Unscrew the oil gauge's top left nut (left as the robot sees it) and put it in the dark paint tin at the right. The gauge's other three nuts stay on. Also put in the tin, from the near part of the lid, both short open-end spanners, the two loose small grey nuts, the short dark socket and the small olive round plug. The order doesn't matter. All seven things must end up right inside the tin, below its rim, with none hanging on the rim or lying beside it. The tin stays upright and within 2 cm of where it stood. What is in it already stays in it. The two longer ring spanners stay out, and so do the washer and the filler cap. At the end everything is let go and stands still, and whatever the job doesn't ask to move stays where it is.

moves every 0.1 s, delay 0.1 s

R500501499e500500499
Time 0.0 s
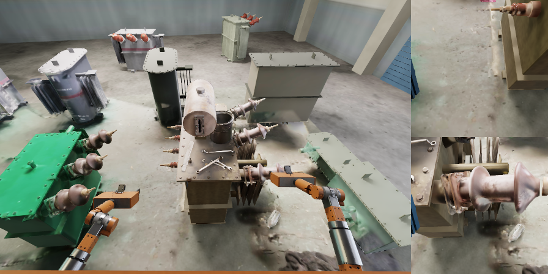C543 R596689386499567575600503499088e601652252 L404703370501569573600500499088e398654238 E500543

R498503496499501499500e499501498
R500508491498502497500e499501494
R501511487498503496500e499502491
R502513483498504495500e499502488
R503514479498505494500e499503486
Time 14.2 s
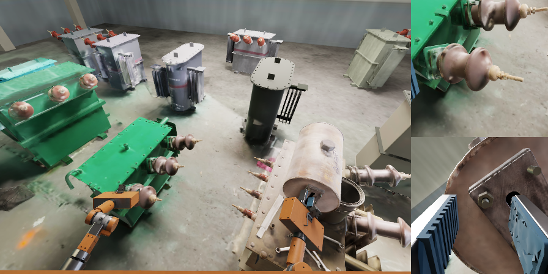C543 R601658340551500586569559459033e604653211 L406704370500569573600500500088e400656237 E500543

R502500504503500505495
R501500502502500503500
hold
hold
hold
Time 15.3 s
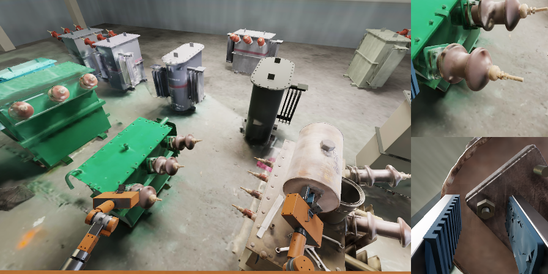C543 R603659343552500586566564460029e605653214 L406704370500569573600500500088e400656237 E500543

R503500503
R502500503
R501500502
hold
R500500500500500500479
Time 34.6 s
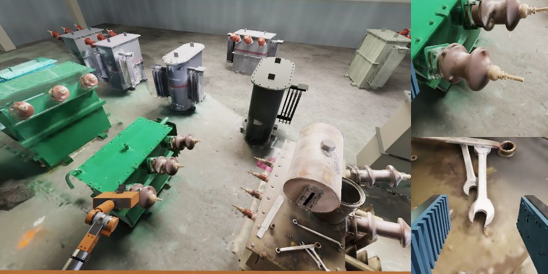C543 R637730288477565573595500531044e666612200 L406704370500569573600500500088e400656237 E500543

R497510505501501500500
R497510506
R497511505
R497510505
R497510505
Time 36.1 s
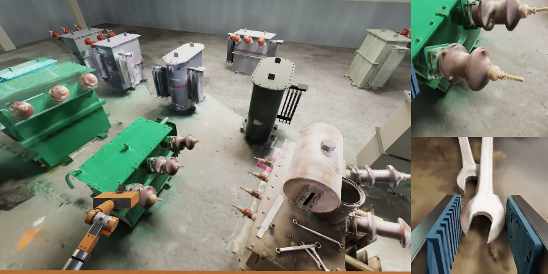C543 R635741292477564573596500530028e661622206 L406704370500569573600500500088e400656237 E500543

R500500500500500500474
R500500500500500501474
R502500497
R503500494
R503500492
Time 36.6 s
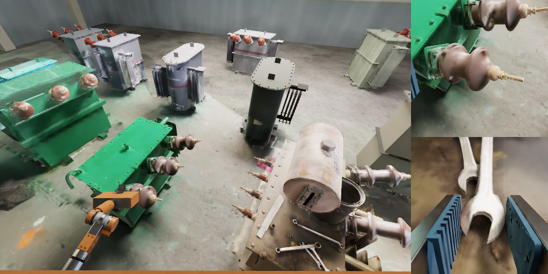C543 R635740292477564573595501530028e661622206 L406704370500569573600500500088e400656237 E500543

R503500492
R504500492
R504500492
R502500495
R501495497
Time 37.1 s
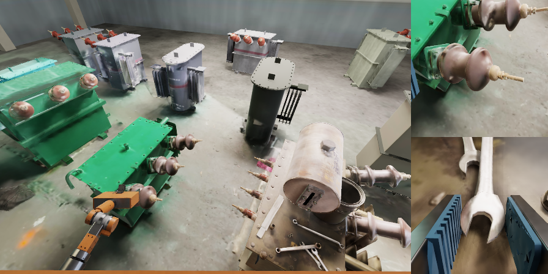C543 R636740288476564573595501530028e662620204 L406704370500569573600500500088e400656237 E500543

R501490497
R502488497
R502488497
R502488497
R501489497
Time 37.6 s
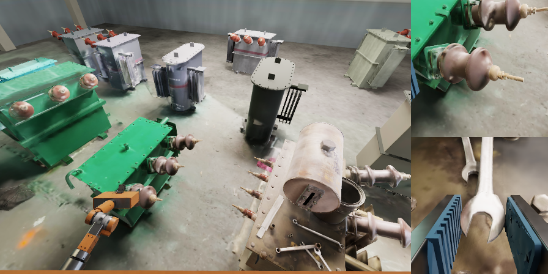C543 R637734286476564573595501530028e664616201 L406704370500569573600500500088e400656237 E500543

R500494498
hold
hold
hold
R502499503500500499490e501499501
R508495511500501498490e504497504
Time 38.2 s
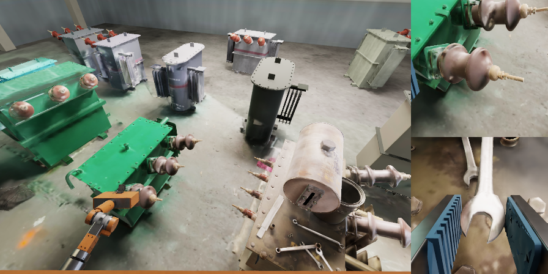C543 R637733286477564573595501530028e665613201 L406704370500569573600500500088e400656237 E500543

R514490522500502496490e508494508
R520485532499502495490e512491513
R522479537498502494490e516487516
R524473541498502493490e518483518
R522469539496501494490e519480519
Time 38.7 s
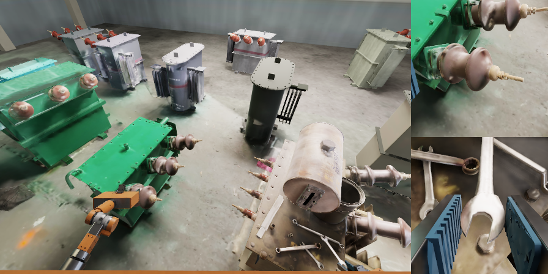C543 R648724302487568572596492526028e672607207 L406704370500569573600500500088e400656237 E500543

R519464537495500494490e520476520
R515461532494499494490e519474518
R508459525492497495490e518471518
R503457516490496496490e517468515
R497456506489494496490e515466513
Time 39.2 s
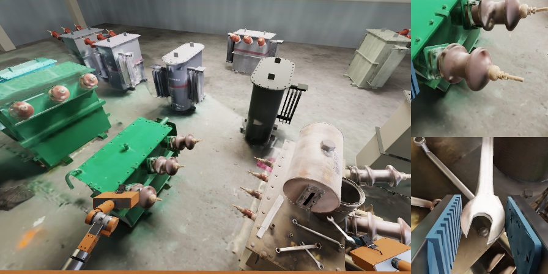C543 R654706315492579561595487529028e681595216 L406704370500569573600500500088e400656237 E500543

R493457497488492497490e513466510
R490459487487491497490e511466507
R487462480488491498490e508468504
R486463478489490499490e506470501
R487467472488490499490e505472499
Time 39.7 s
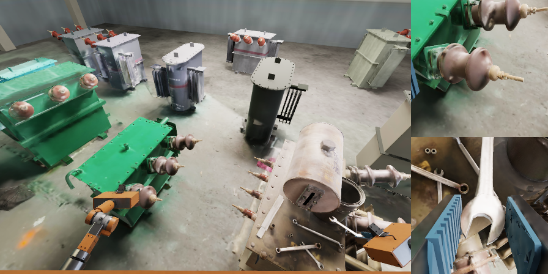C543 R647684309487591539588493547028e687577220 L406704370500569573600500500088e400656237 E500543

R489471474490491499490e503477498
R491477477493493499490e501482497
R494483482495495499490e501486497
R497491489497496500490e500493499
R499497497e500498500
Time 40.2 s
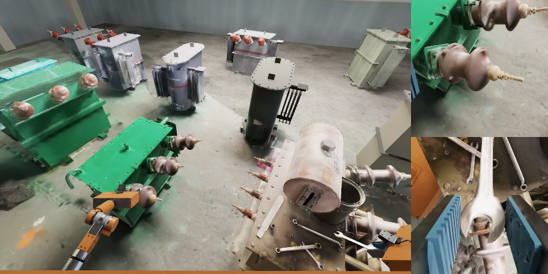C543 R642672296484596522581500559028e689567219 L406704370500569573600500500088e400656237 E500543

hold
hold
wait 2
R505501506501500498490e500505502
R516501525503497495490e499516506
R531498549507495491490e498530513
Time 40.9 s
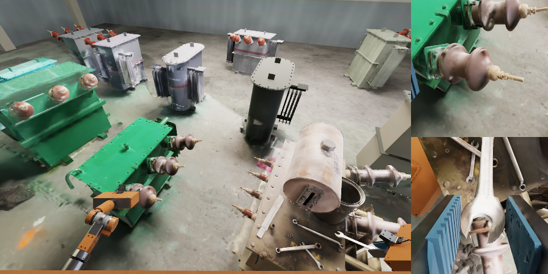C543 R644672298486597521579498561028e688569220 L406704370500569573600500500088e400656237 E500543

R544494570510494487490e496541521
R553489581510495484490e492552530
R558485581507498484490e488555539
R557482576504501486490e482556548
R552482567501503489490e476553556
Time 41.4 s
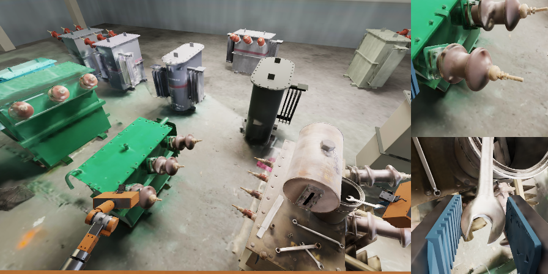C543 R672667335511594533569469565028e684592235 L406704370500569573600500500088e400656237 E500543

R539489552495504495490e471547562
R522496538491504501490e467538565
R502503527488502505490e464529565
R484508517486499509490e463520560
R471509512487497512490e465512554
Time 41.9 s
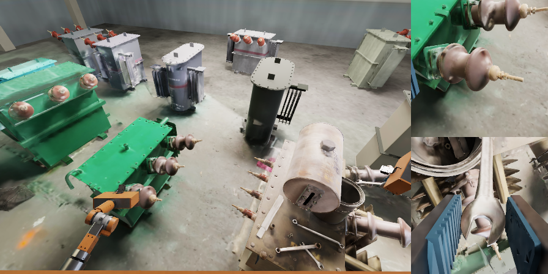C543 R688664355516597516571477567028e668612266 L406705370500569573600500500088e400656237 E500543

R466507509489496512490e470506544
R470505506491496510490e477502533
R480502504495498507490e486500520
R491501502498499503490e494500508
R498500501
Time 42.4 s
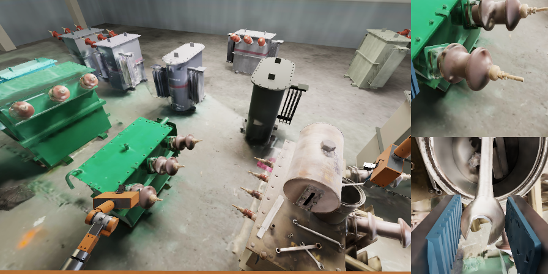C543 R674667358499600500568501573028e656615285 L406705370500569573600500500088e400656237 E500543

hold
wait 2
R500504500
R500508501
R499511501
R499513500501501499490
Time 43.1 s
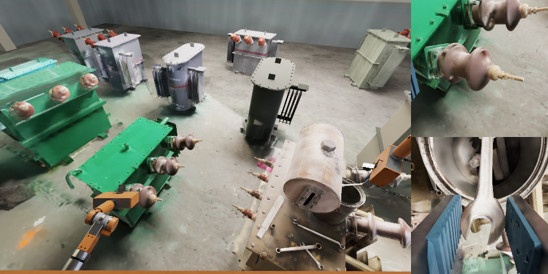C543 R674669358498600500568501573028e655616285 L406705370500569573600500500088e400656237 E500543

R499513500501501500490
R499514500501500502490
R499513501
R498513500501500501490
R498514500
